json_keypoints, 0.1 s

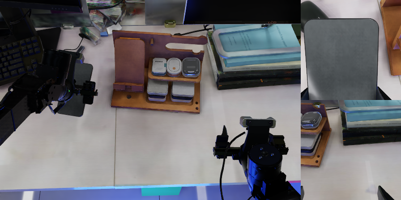R 296 -259 136, 91 -2 -42, -3 -100 0, 86. L 447 187 102, 52 -9 -85, -19 -98 -1, 77. Camera -14 -13 854, 49 -2 -87, -3 -100 1
{"right": {"points": [187.4, -256.2, 186.8, 297.7, -205.9, 136.2, 294.7, -312.3, 136.0]}, "left": {"points": [385.1, 197.6, 204.0, 438.4, 139.3, 101.6, 456.5, 234.4, 102.6]}}

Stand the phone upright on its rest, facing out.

{"right": {"points": [187.4, -256.2, 186.8, 297.7, -205.3, 136.2, 294.7, -313.1, 136.1]}, "left": {"points": [382.3, 150.8, 205.5, 466.2, 100.4, 126.0, 477.0, 177.2, 126.5]}}
